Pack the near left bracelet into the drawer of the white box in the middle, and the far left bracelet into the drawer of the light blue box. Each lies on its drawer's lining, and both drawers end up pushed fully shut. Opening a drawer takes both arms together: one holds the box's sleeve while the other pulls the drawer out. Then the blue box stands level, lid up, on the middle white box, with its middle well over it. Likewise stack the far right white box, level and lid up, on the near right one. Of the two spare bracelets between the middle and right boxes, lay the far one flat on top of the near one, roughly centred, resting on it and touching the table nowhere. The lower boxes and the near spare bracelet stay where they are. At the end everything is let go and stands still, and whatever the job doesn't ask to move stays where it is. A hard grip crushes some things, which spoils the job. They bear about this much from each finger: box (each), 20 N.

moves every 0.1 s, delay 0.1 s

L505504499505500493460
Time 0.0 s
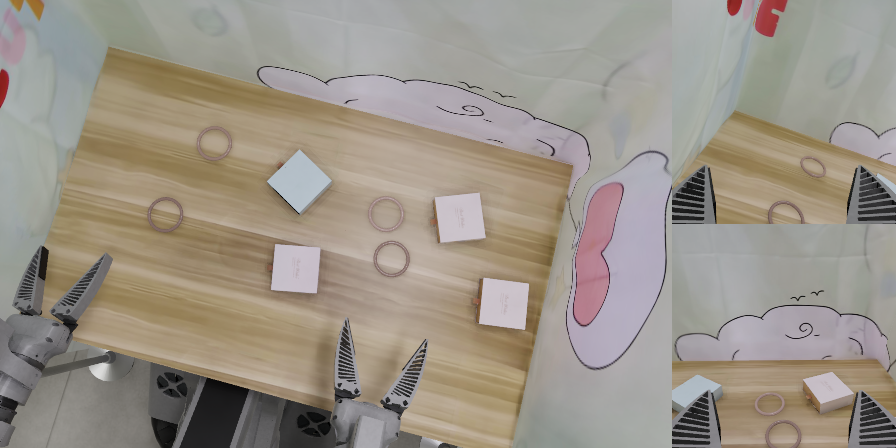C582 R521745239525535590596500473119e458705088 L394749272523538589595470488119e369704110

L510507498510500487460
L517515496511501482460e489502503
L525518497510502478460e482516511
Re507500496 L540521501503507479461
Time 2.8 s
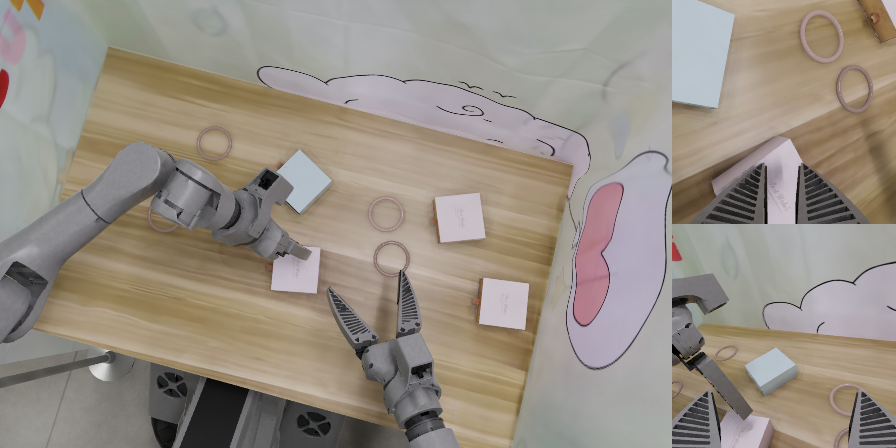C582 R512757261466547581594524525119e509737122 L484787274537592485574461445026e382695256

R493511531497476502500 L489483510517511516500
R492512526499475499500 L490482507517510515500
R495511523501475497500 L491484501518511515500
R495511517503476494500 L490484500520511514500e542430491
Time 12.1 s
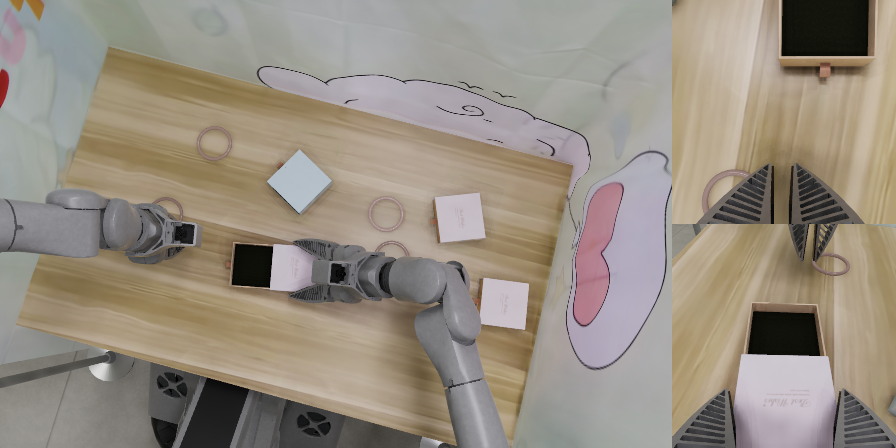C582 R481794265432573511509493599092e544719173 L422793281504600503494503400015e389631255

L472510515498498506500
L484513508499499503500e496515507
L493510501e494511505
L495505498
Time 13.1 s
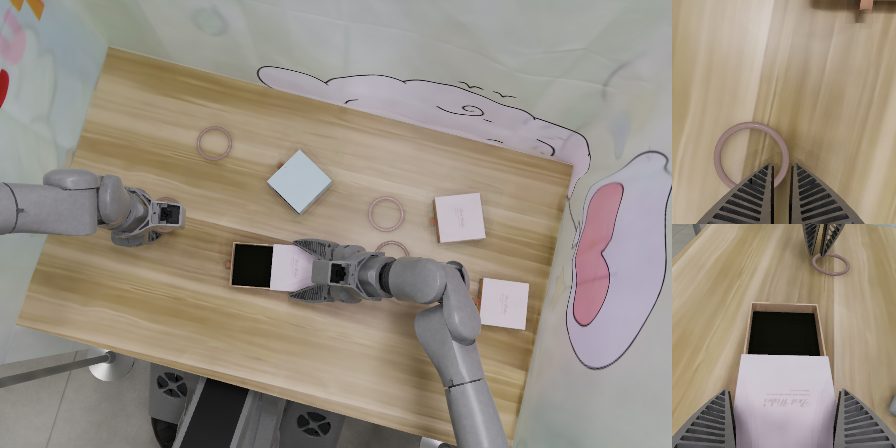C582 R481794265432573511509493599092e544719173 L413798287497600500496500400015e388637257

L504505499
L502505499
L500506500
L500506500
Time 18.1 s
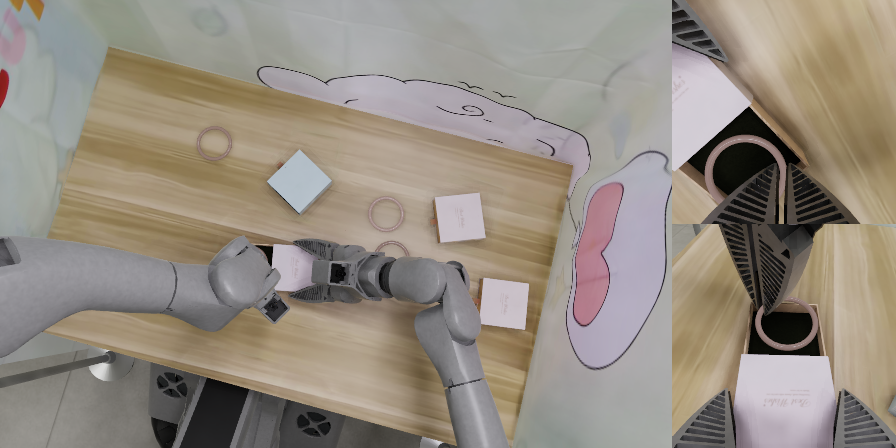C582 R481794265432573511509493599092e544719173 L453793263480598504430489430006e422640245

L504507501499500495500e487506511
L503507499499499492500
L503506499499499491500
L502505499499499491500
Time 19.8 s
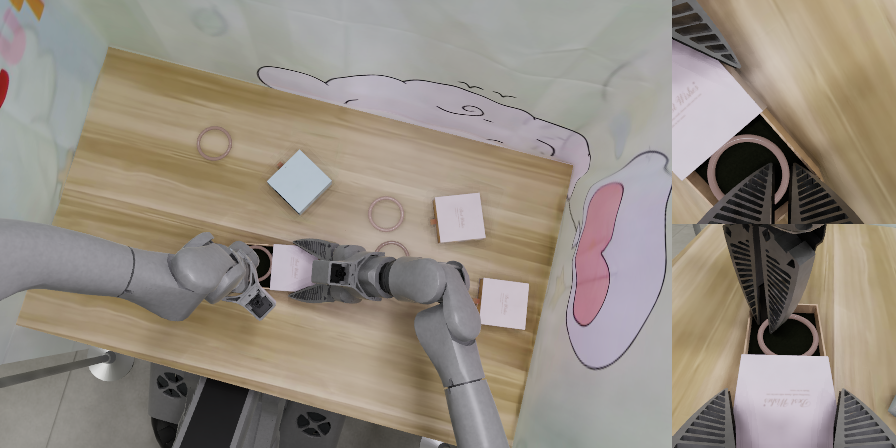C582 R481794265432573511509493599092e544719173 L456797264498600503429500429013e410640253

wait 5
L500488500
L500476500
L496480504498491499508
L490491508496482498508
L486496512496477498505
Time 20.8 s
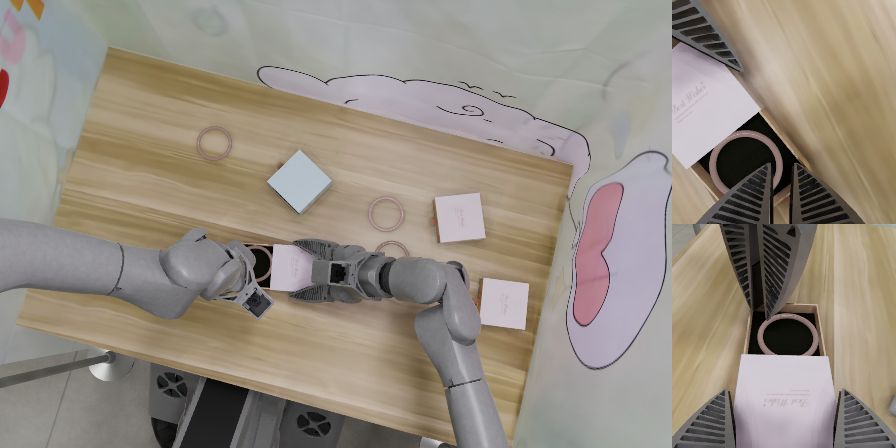C582 R481794265432573511509493599092e544719173 L455791263498600499435498424017e407637253

L486498511495476498500
L485498511494476498500e469511512
L485498511494475498500e467512511
L482500510494474499500
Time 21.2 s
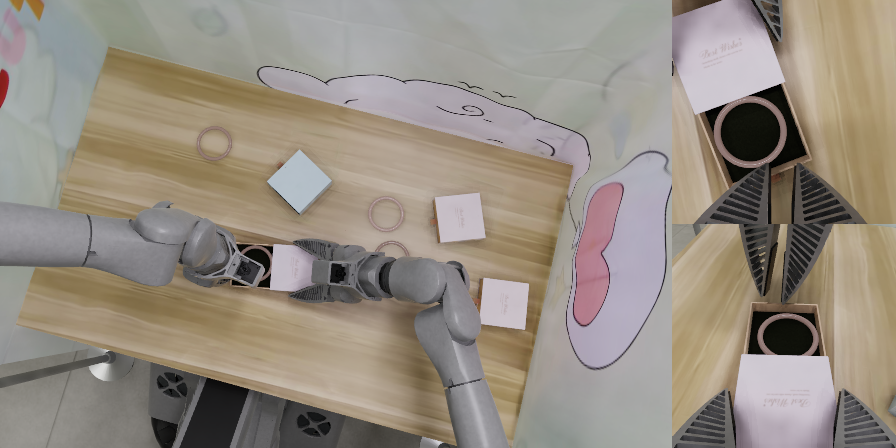C582 R481794265432573511509493599092e544719173 L450790266502600491462492408019e397640257

L482501511494475499500
L488513509496483499500
L494524507498490500500
L505518500499495500500
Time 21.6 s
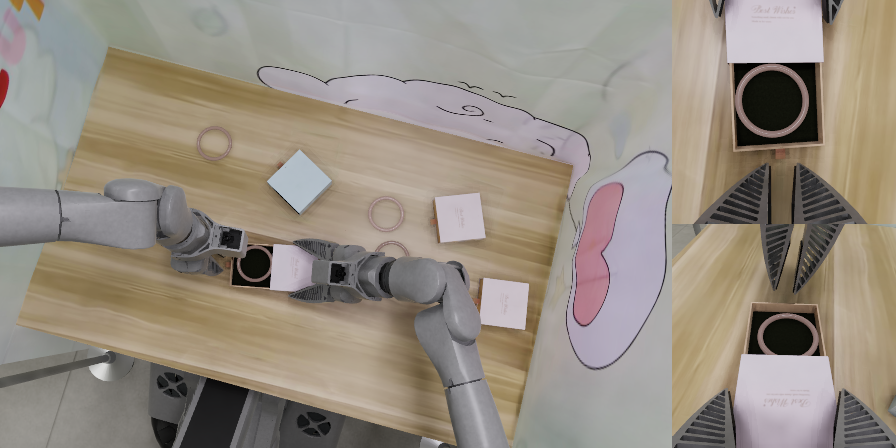C582 R481794265432573511509493599092e544719173 L444793269507599485490486402019e388645260

L512507499e505512502
L522500499e512510501
L523502499
L528501498
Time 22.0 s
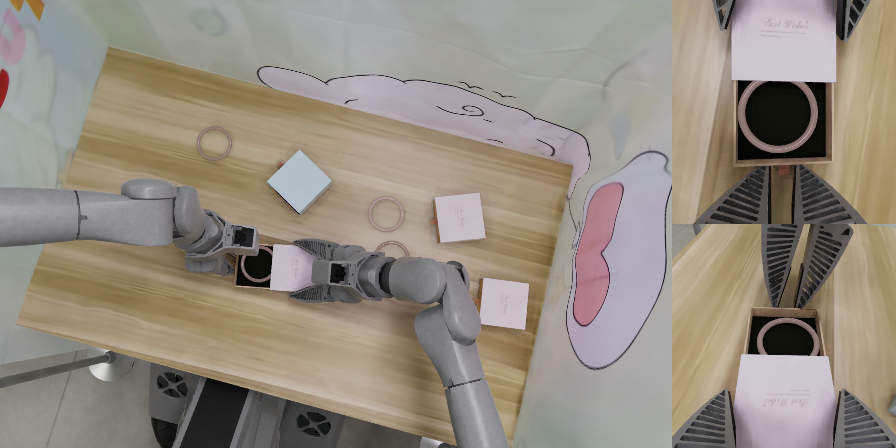C582 R481794265432573511509493599092e544719173 L451796269508599485492486401019e392650260

L530501497
L530500497
L528500497
L520500497
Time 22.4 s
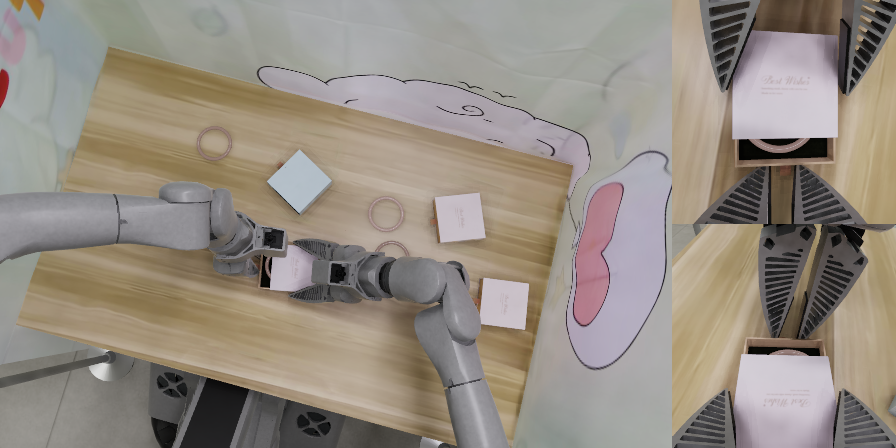C582 R481794265432573511509493599092e544719173 L463796268508599485492486401019e401653259

L514501498e510508498
L506500499e503506500
hold
hold
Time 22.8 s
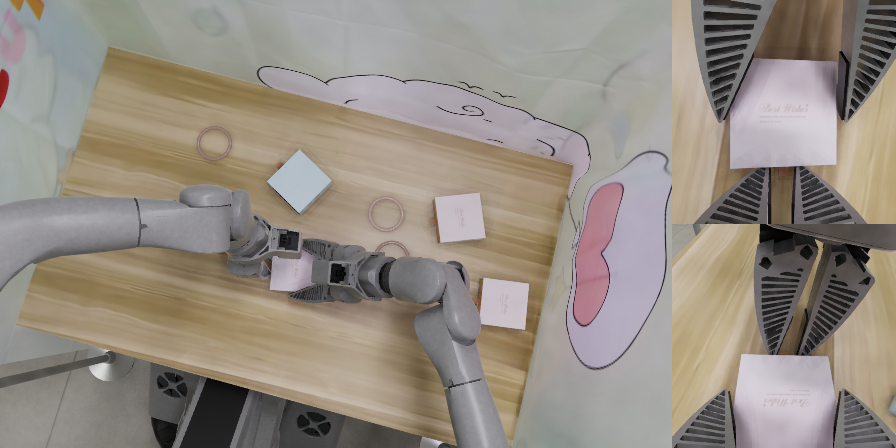C582 R481794265432573511509493599092e544719173 L467796268507599485493485401019e406655258

hold
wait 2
R501500499499500500524 L494486501
R501500499499500500524 L487472502
R503491500500500500515 L489475524506508498507
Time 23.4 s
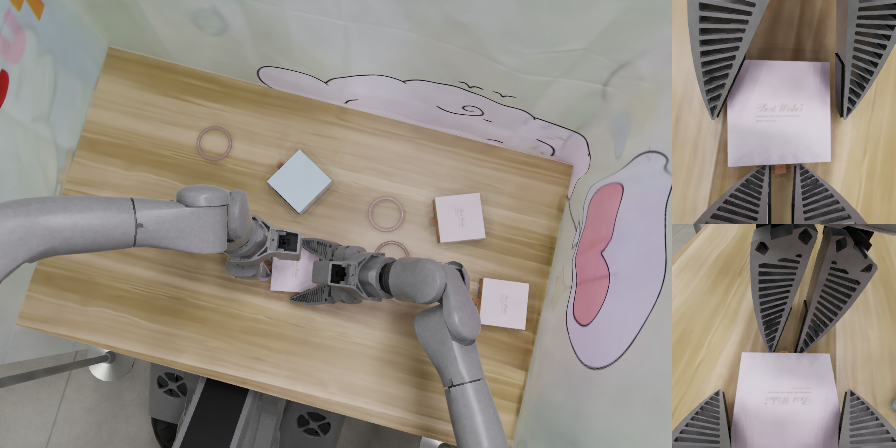C582 R481795265433573510509494599107e545719173 L467793267508598484492485401019e404653258

R505484500e511486500 L497484543511515495507
R508480501e514482500 L504492549512519493505
R512478505 L505496549512519493500
R508485521500508499500 L506498549512519494500e487504504
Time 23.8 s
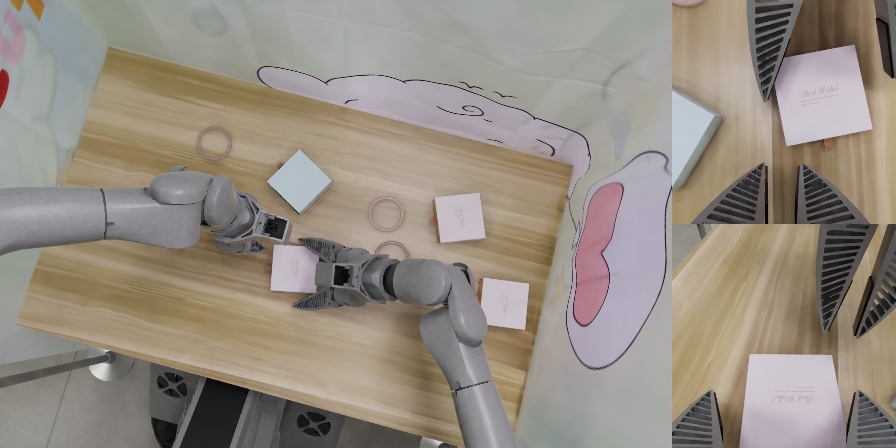C582 R483791264433573509508495600115e547716173 L466788283513599496471500404025e399647259

R503493534498516499500 L506499549512519494500e486508505
R501495546497521498500 L504503546511518494500
R499496552496524498500 L503503546511518494500
R498495554496525498500 L504501541509516494500
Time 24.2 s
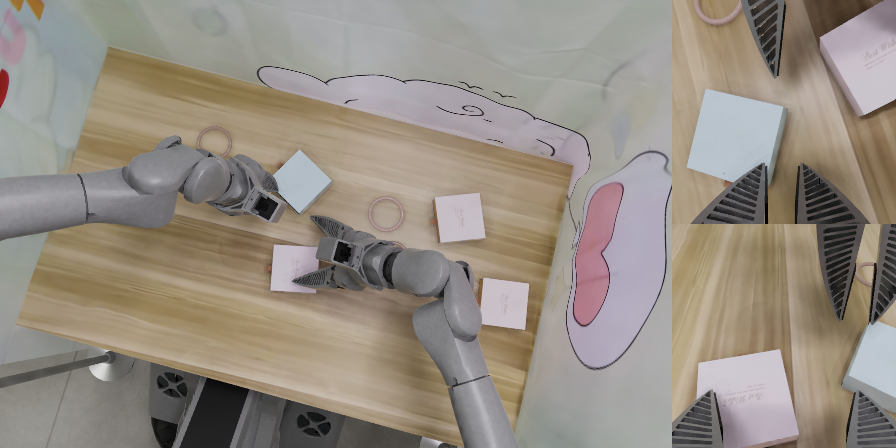C582 R486790277439576522531498595115e547715176 L469788304523597509446520418025e394650260

R498495554496525498500 L502502537508514495500
R497494549497522498500 L501502528506510496500
R496495544497519499500 L500502521505508497500e494512503
R496495533498514500500 L499502511503504499500
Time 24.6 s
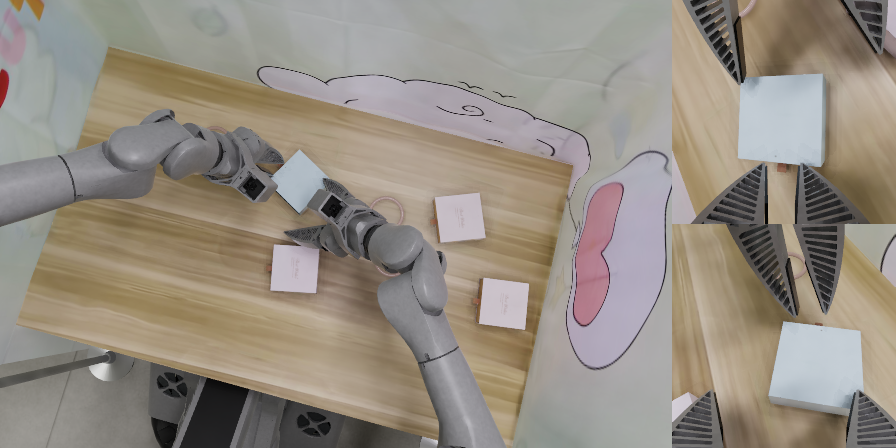C582 R486790297452580536561501579115e540718185 L472788317532594514434533432025e393653261

R496494526499511500500 L497503503
R497495514500506500500 L497502501
R497495506 L497501501
R498496503 L498501501
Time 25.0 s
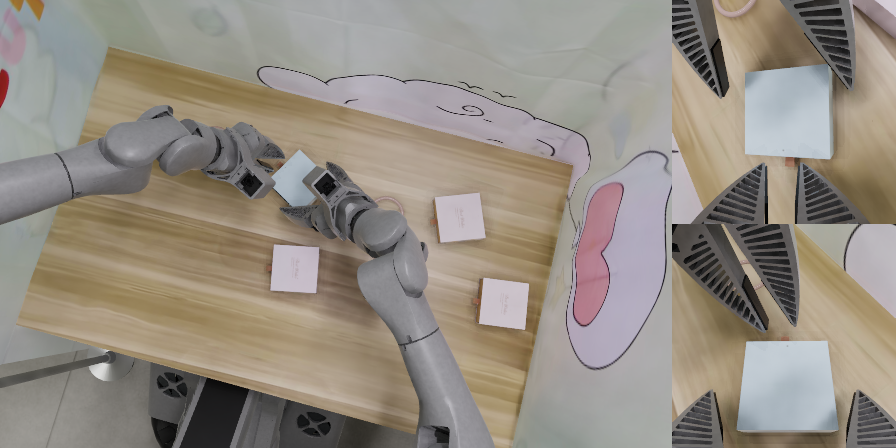C582 R486790305458581540571501571115e534720191 L472788319533593515433534434025e392655261

R498496502 L498501501
R499495502 L498501501
R499495502 L498501501
R499497502
R499498501
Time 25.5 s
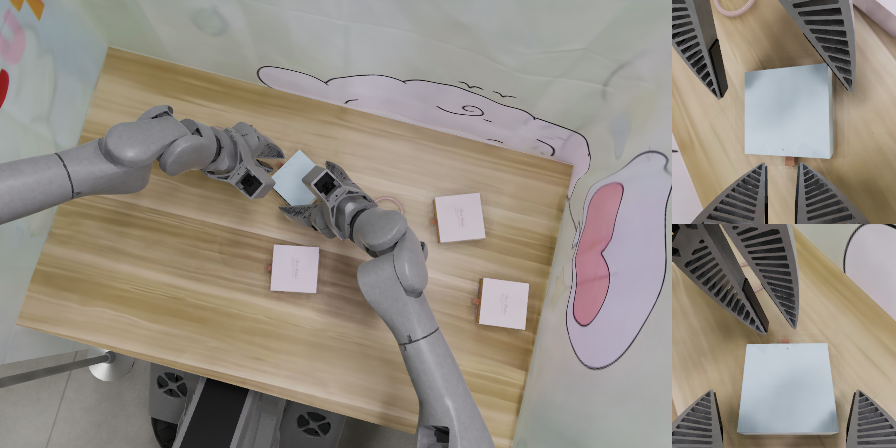C582 R486789306458581540571502571115e534720191 L472788319533593515433534434025e392655261

hold
hold
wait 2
R497512504499500500500 L501512503
R495524508498500499500 L502524506
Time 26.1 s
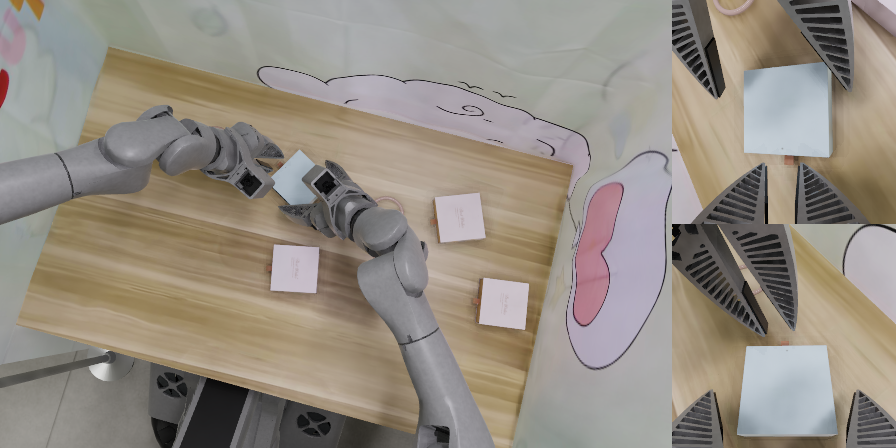C582 R486790306458581540571502570115e534720192 L471789320532593515433534434025e392656261

R495517507 L505528501
R496504504 L507527497
R499500502501499500495 L506515497499500499495
R500501500501499499495 L505505497499500499495
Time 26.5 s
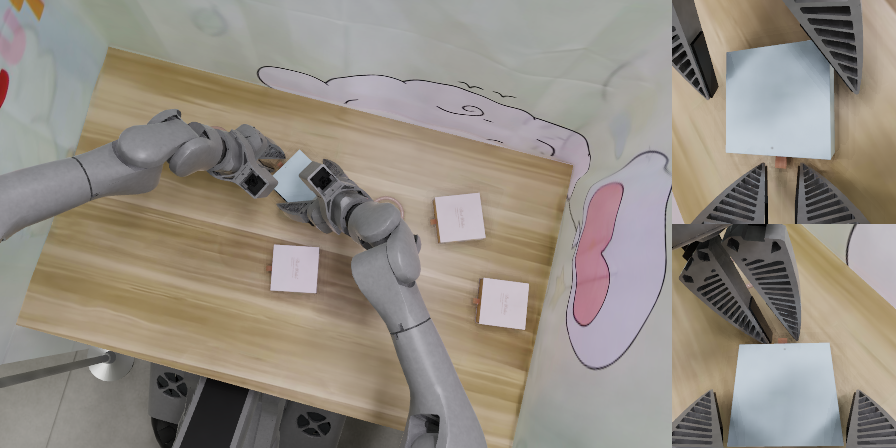C582 R484794308458582539571503570115e531721194 L471799321532594515433534434025e396663261

R501502499500499499495 L504499498500500499495
R501503499500500499495 L504499498500500500495
R501501500500500500495 L503499499500500500495
R501501500500500500495 L502498500500500499495
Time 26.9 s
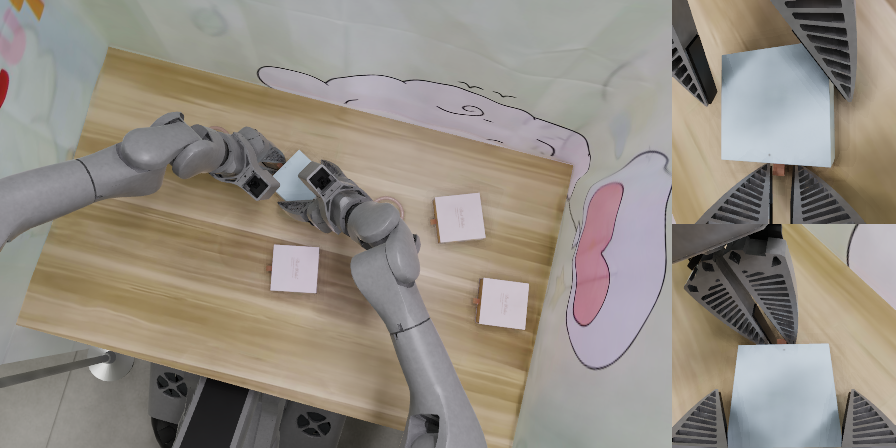C582 R484795308458582540571502571106e531721194 L472800320532594515433533434016e397664261

R500500500500500500495 L502498499500500499495
R500500500500500500495 L502499499500500500495
R500500500500500500495
R500500500500500500495
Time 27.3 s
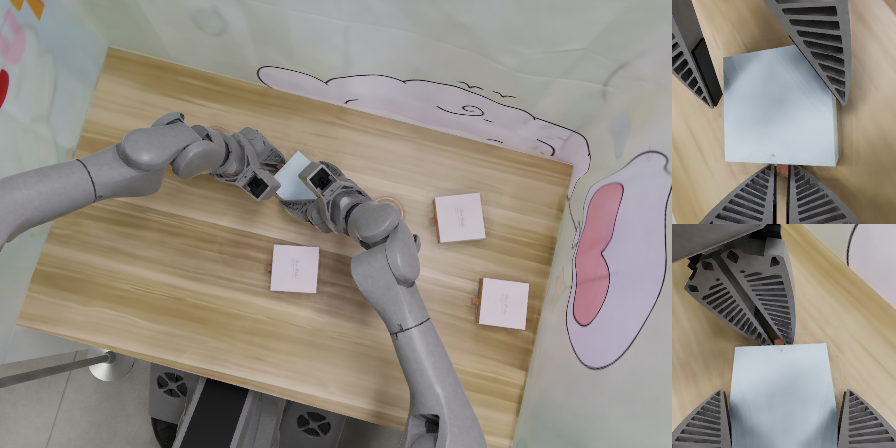C582 R484795308458582539571502571099e531721194 L472800320532594515433534434010e397664261

R500500500500500500495
R500500500500500500495
R500500500500500500495
R500500500500500500495
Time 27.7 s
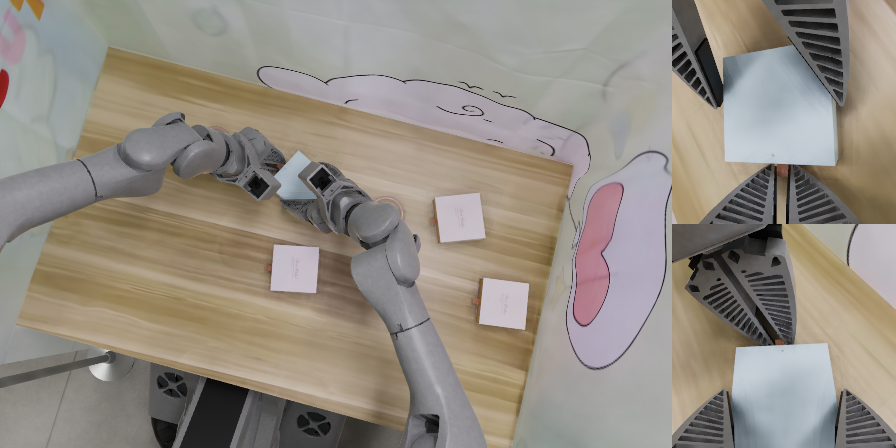C582 R484795308458582539571502571095e531721194 L472800320532594515433534434010e397664261

R500500500500500500508 L494500506
L488500512
L484500516
L482501518
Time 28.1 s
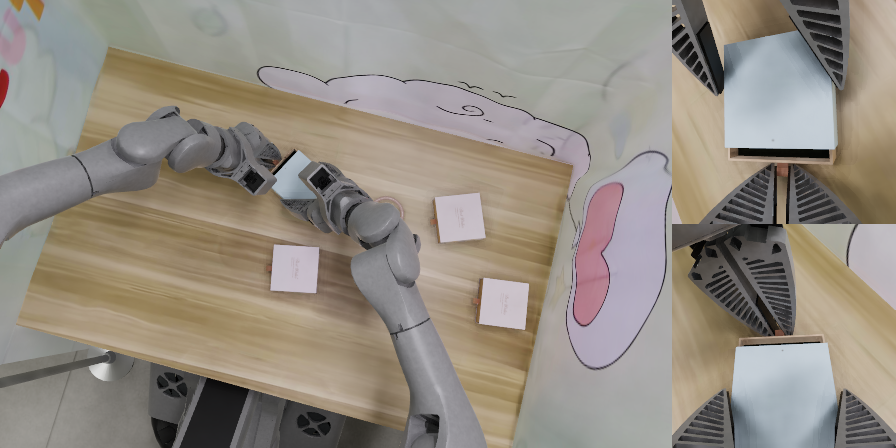C582 R484795308458582540571502571095e531721194 L470799323532594515433533433010e396665261

L482501518
L482501518e493511501
L482501517e494511501
L482503516
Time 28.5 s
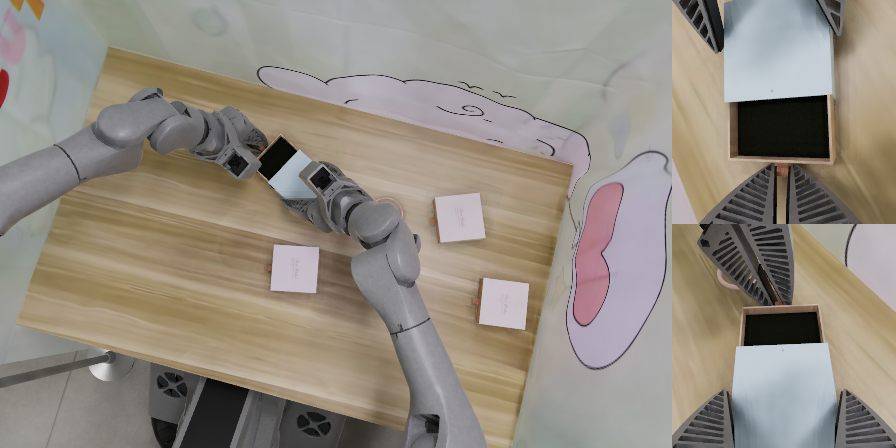C582 R485795308459582540571501571095e531721194 L463799330532594515433533434010e395667262

L486503512
L491502508
L496502503
L497502502
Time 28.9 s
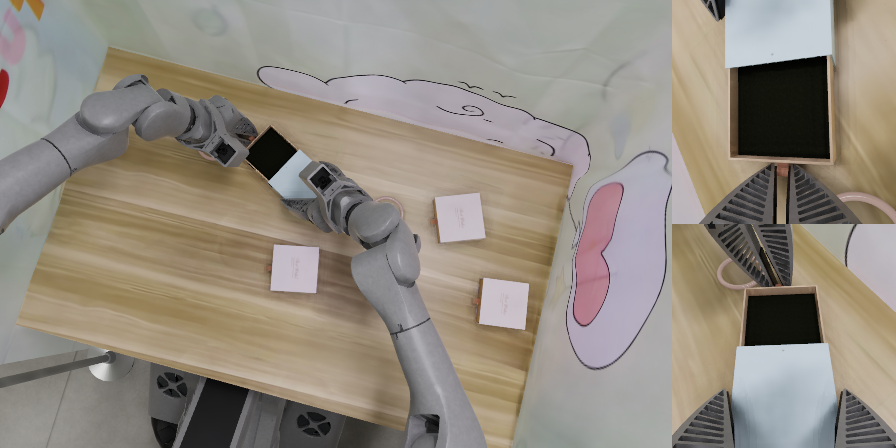C582 R485795308459582540571502571095e531721194 L458799334532594515433534433010e394670261

L498502501
L498502501
L498502501
L498502501
L498501501
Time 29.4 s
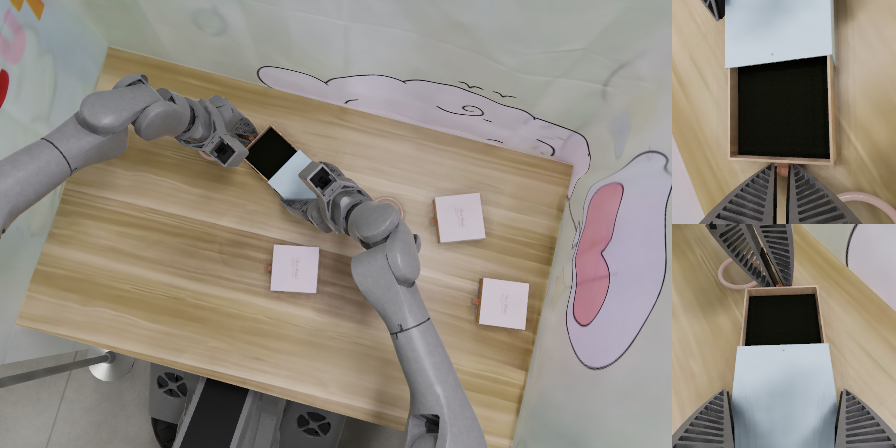C582 R484795308458582540571502571095e531721194 L458799334532594515433533433010e394671261

L499500501
L499500501
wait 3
L499500501500500500507
L499500501500500500507
L500500500500500500505
L502501497
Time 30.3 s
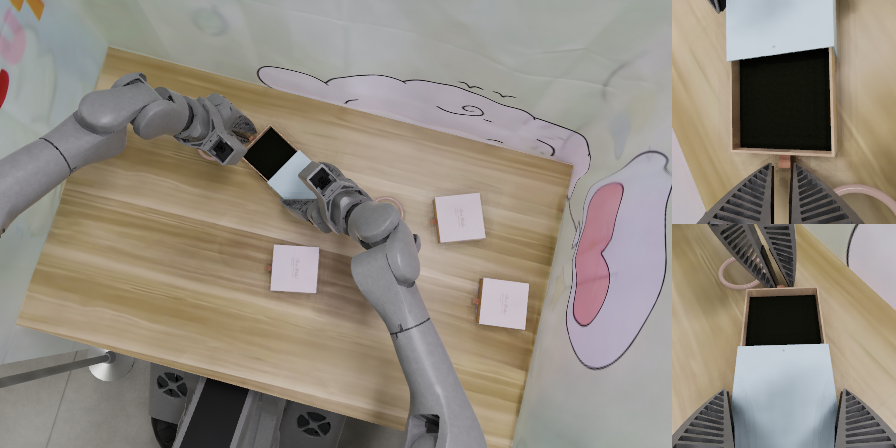C582 R484795308458582540571502571094e531721194 L457799336532594516433534434015e394671261

L502500497
L502500498
L497485500500501501500
L493469501500501502500
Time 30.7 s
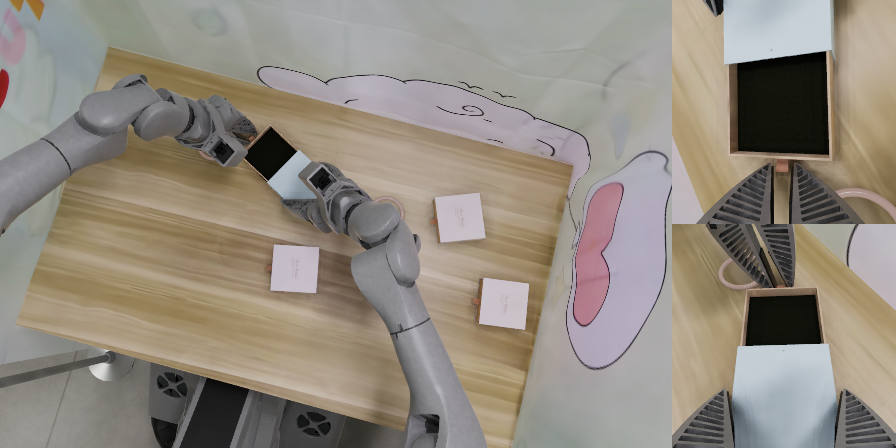C582 R484795308458582540571502571094e531721194 L457799335531594515433533434015e394670262

L477475500502504510500
L464489496503508518500
L461498493503509521500
L463499492503509521500
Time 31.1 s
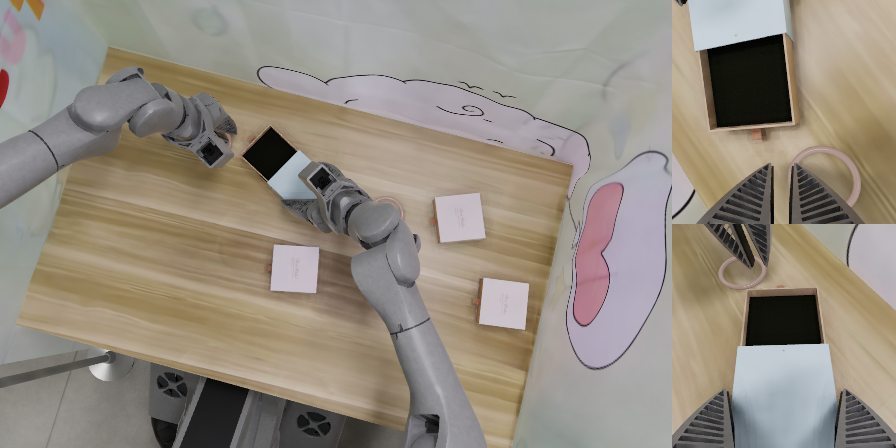C582 R484795308458582540571502571094e531721194 L446793333515598515423522440015e393661262

L468501493502509519500
L473502494502508516500e508499498
L483507496502505510500e504504500
L490512495500502506500
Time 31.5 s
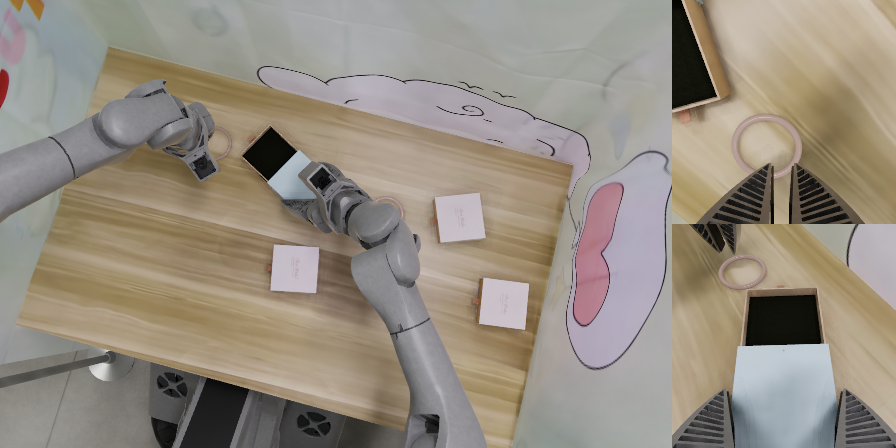C582 R484795308458582540571502571094e531721194 L433794331493598519414504449015e397659261

L495509497500501503500
L499504498
hold
hold
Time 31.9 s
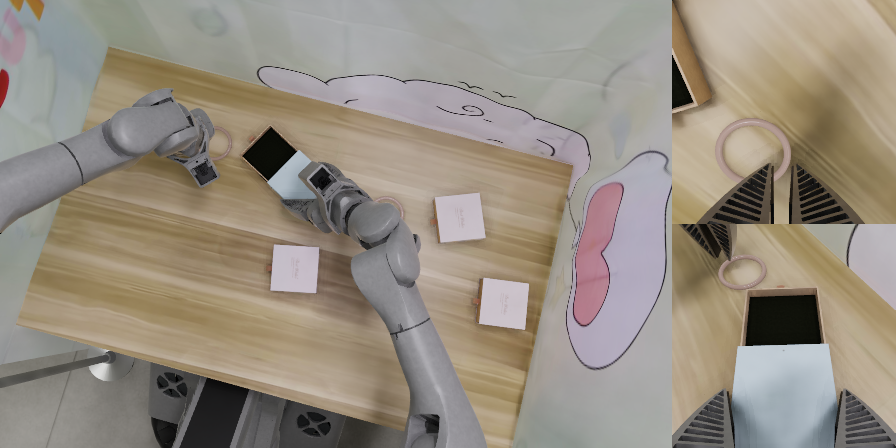C582 R484795308458582540571502571094e531721194 L431797330490598519413500451015e398660261

hold
L500503497
L500505494
L501506494
L501503497
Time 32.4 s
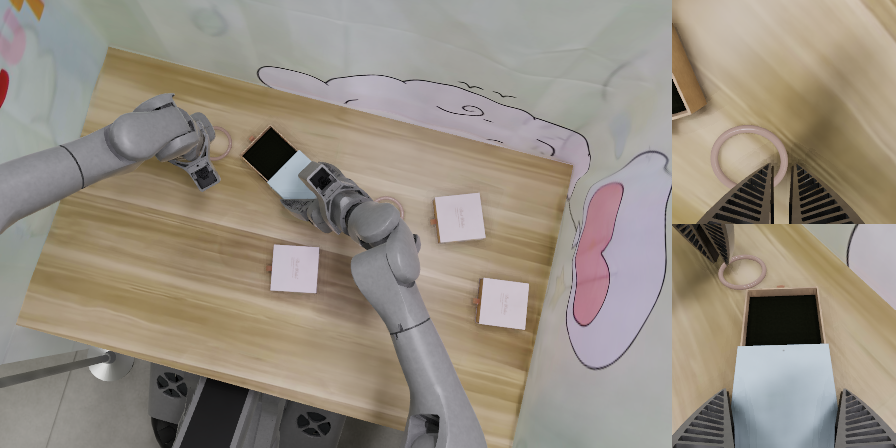C582 R484795308458582540571502571094e531721194 L431798329490598519413500451015e398660261

L500504498
L500506499
L500507499
L500506499
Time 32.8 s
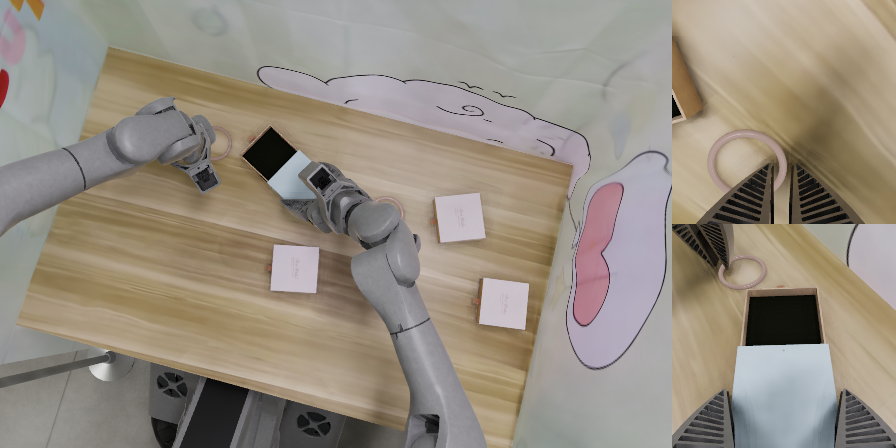C582 R484795308458582540571502571094e531721194 L431800328490598519413501450015e398661261

L500505499
L500503499
L501502499
hold
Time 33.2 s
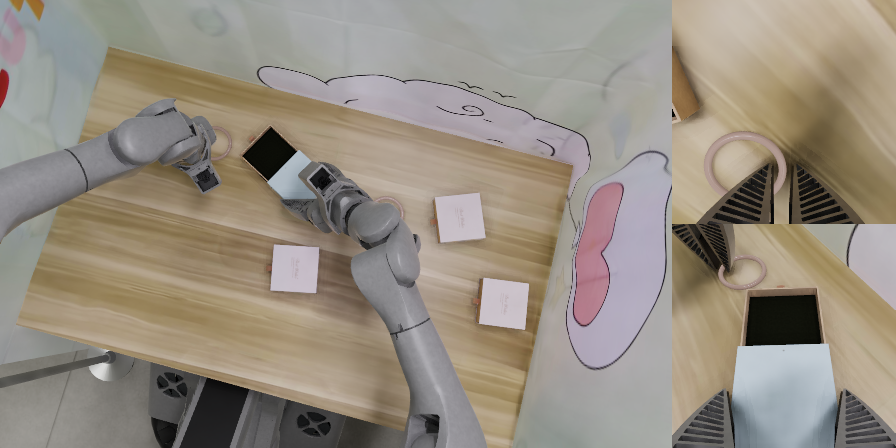C582 R484795308458582540571502571094e531721194 L431801328490598519413501450015e398662261

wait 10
L500500499
hold
L501500499500500500495
L501500499500500500495
L501500499499501500495
L501500499499501500495
L501500499500500500495
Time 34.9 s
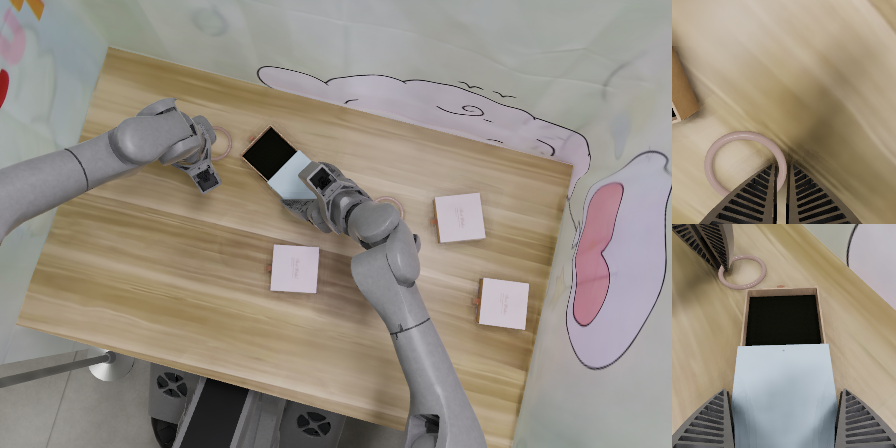C582 R484795308458582540571502571094e531721194 L431801328490598519413500451008e398662261

L500500498500500500495
L500500498500500500495
L500500499500500500495
L500500500500500500508
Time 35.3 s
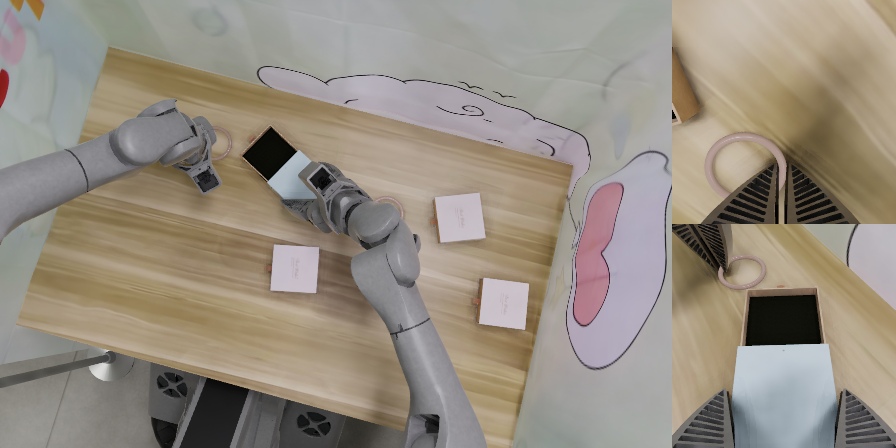C582 R484795308458582540571502571094e531721194 L431801328489598519413500451006e398661261

L500481500
L500462500
L508447503501503501500
L515443503502506502500
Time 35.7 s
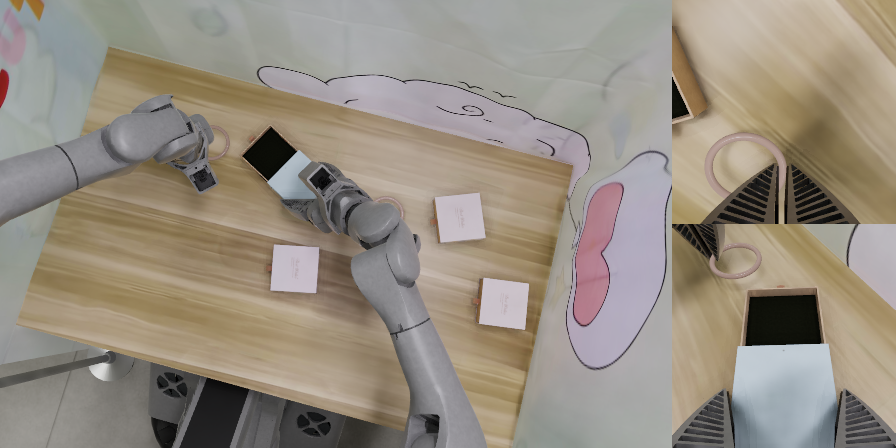C582 R484795308458582540571502571094e531721194 L431793327489598519412499452006e397656260

L534455500503514504500
L549468498505521507500
L558483495505525508500
L559492495505526508500
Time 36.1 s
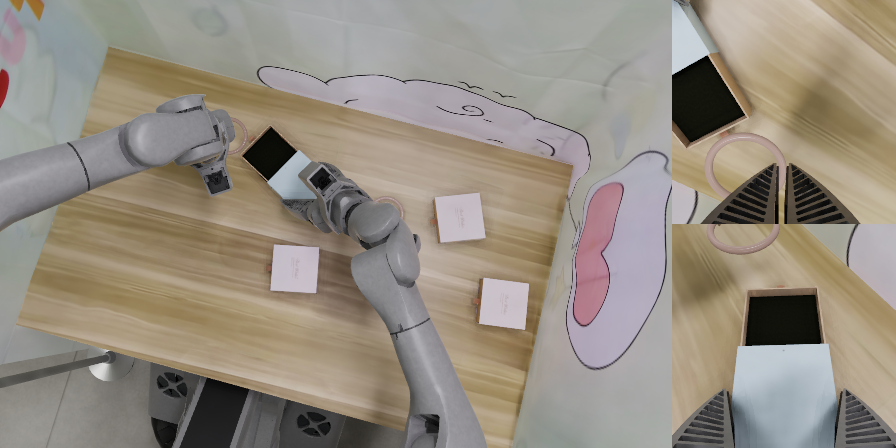C582 R484795308458582540571502571094e531721194 L445777327487596526404495471006e403648257

L540516495503517506500
L523536494502509503500
L509537496501504501500
L503529497
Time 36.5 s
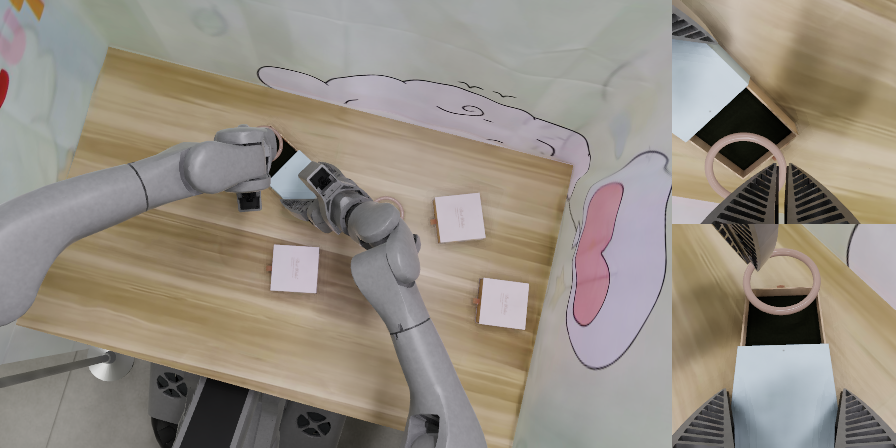C582 R484795308458582540571502571094e531721194 L459784326487593533401489492006e416654253

L500515500
L500506500
hold
L501499502
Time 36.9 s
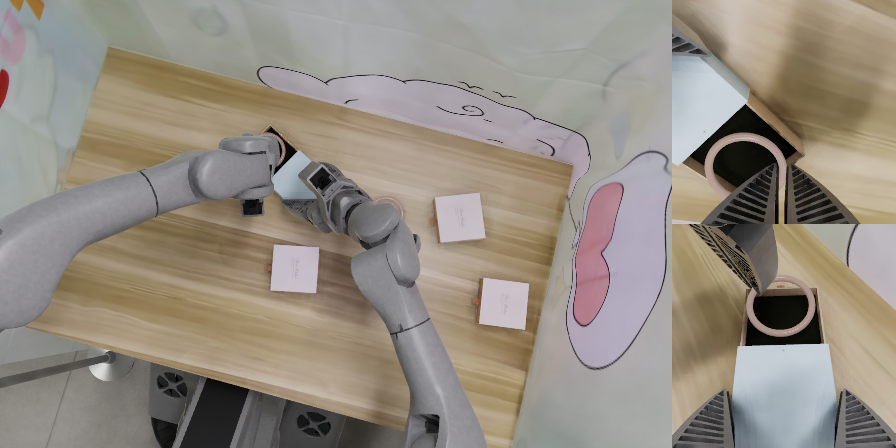C582 R484795308458582540571502571094e531721194 L459789325487593533401489492006e417659253

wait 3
L502505501
L503509500502500500500
L503508499
L502507497
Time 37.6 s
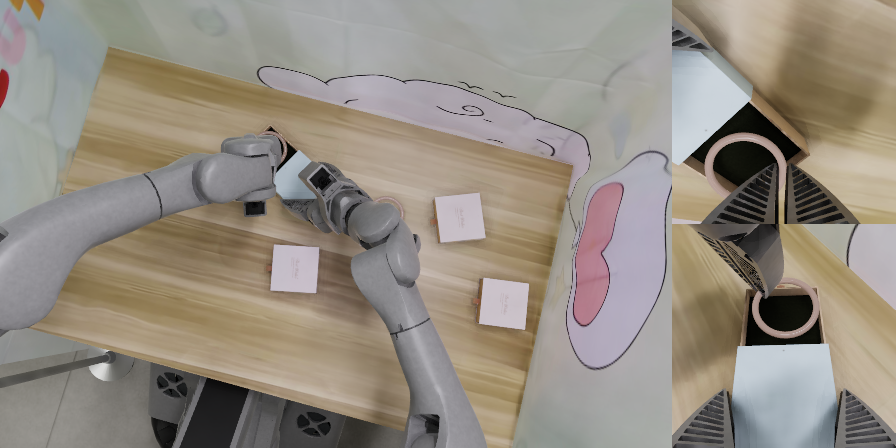C582 R484795308458582540571502571094e531721194 L460791326487593535401489492006e418660253

L502506498
L501505498
L501504499497500497500
L502505498494500494500
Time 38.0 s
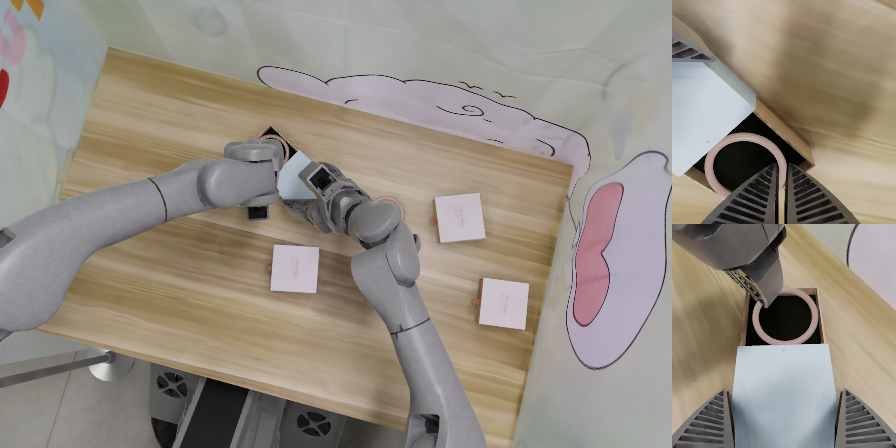C582 R484795308458582540571502571094e531721194 L461793325488593534401490492006e419662252

L501506498493500493500
L500506497493500493500
L499506497493499493500
L498504498495499496500
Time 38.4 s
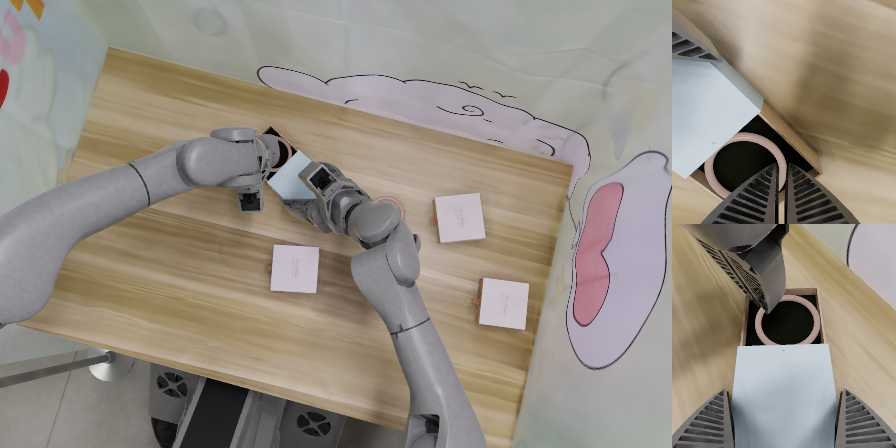C582 R484795308458582540571502571094e531721194 L462795325497596526400498493006e415663254

L499502499
L501501498
L501500497
L501500497
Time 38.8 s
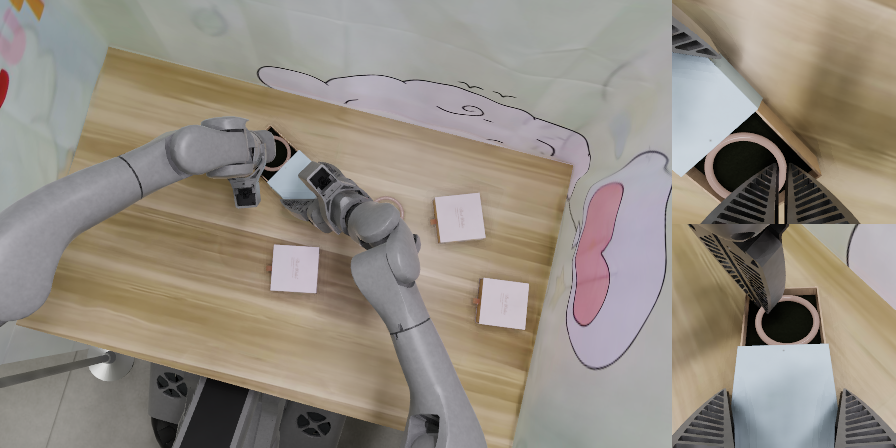C582 R484795308458582540571502571094e531721194 L461796325499597524400500493006e414664255

L501500497
hold
hold
hold
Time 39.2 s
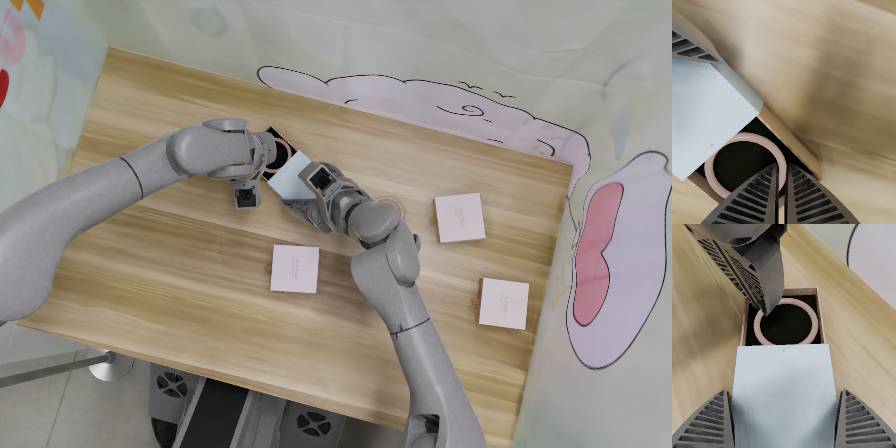C582 R484795308458582540571502571094e531721194 L461796324499597523400500493006e414664255

hold
L500499500500500500514
L500500500500500500505
hold
hold
